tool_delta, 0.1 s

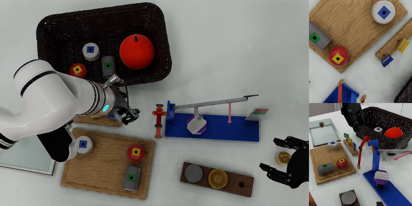R 231 853 154, -65 64 40, 53 0 85, 51. L -54 876 263, 30 93 22, -58 -1 81, 36. Camera 1025, 0 96 29, 100 0 0

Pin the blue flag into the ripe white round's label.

R500500500500500500501 L511505506493500482499
